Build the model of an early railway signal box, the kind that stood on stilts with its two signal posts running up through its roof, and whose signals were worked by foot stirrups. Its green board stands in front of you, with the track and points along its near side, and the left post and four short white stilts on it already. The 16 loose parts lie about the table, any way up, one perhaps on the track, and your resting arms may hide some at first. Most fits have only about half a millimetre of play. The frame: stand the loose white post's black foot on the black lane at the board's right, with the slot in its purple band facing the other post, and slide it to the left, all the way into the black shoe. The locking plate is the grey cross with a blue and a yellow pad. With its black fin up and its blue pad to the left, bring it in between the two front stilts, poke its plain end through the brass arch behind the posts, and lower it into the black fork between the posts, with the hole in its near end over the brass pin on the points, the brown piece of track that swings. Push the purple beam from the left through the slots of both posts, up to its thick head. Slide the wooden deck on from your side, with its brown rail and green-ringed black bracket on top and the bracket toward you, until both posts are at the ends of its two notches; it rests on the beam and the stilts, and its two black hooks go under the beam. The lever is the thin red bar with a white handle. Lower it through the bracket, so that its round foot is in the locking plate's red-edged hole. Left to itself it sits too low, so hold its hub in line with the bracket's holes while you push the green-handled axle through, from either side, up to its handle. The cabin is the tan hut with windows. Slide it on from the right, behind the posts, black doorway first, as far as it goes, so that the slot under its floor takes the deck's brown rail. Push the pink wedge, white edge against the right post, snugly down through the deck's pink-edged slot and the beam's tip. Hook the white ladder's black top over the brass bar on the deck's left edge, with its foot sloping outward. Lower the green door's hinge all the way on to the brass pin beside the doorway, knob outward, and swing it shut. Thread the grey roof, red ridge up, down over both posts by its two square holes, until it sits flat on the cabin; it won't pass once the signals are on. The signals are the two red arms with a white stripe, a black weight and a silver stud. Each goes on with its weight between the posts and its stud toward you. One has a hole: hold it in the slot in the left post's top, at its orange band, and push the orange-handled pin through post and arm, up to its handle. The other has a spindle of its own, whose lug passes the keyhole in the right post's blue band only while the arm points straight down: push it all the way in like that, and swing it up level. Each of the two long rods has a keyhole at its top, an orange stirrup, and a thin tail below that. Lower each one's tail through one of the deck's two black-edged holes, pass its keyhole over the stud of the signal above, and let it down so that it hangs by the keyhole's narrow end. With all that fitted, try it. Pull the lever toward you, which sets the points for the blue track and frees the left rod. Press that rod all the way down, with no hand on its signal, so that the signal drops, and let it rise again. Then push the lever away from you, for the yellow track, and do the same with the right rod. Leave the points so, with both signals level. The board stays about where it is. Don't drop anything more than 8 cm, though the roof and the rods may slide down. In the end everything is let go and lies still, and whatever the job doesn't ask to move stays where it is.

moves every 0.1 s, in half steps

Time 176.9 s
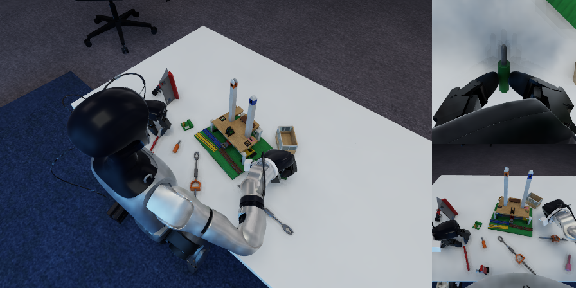C553 R550690361536592488536498593012e516658303 L448693411510595471593480469013e399651395

R485504489499522497492
R484502492499524497492
R488502492499518497492
R491506496499510497492
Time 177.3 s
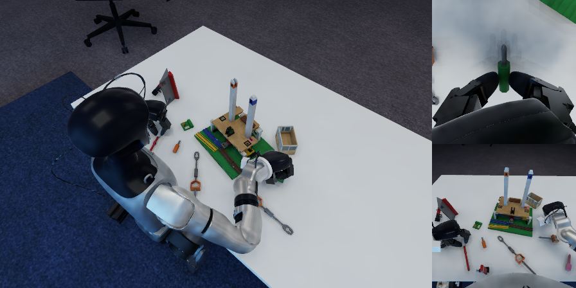C553 R548691360534593483548499588012e514661305 L447693411510595471593480469013e399651395

R496510498500506496492
R494514499500504496492
R497514496
R499508497
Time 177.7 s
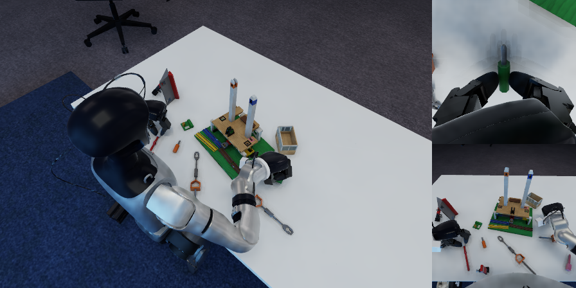C553 R547693360534593483551498586012e514662306 L447693411510595470593480469013e399651395

R499504497
hold
hold
hold
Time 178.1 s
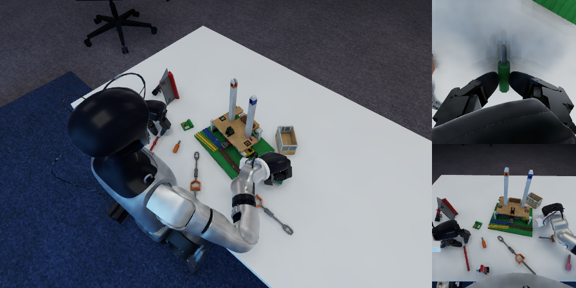C553 R547693359534592482551498586012e514662306 L447693411510595470593480469013e399651395

hold
hold
hold
hold
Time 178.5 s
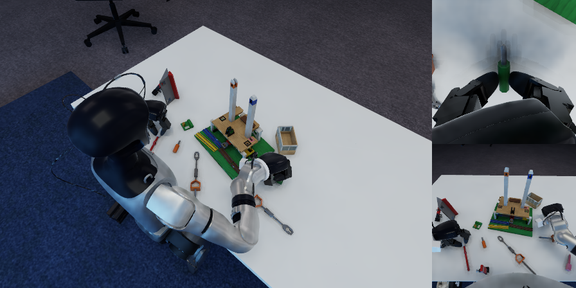C553 R547693359535592482550498586012e513662306 L447693411510595470593480469013e398651395

R499502502 L500484500
R499504502 L500472500
R500504500 L504462500
R503504499 L516464503501500489492
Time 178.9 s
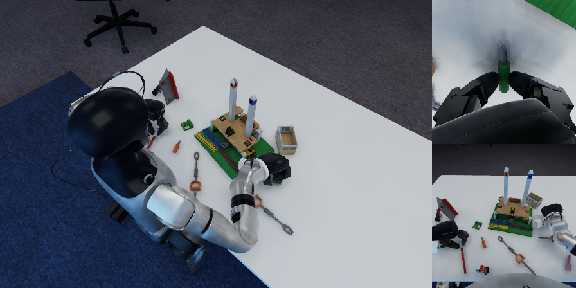C553 R546693360535592482550498587012e513663306 L445691410504595470594486468013e397648395

R504502497 L518466504501500489492
R503502499 L518468504501500489492
R503502499 L518464504501498489492
R503502499 L520464505501498489492
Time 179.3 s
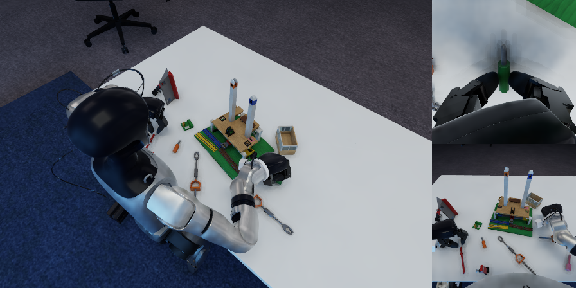C553 R547694360535592482550498587012e513663306 L445688410504595470594486468013e396646395

R501502498 L519464507501498489492
L517466506501500489492
L517468506502498487492
L518474504503500488492
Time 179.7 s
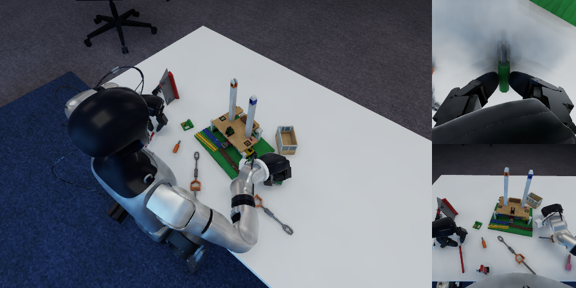C553 R547694359535592482550498587012e513663306 L445686410504595470594486468013e396645395

L517478506503498488492
L516482508502498490492
L514482507501498489492
L516482508501498489492
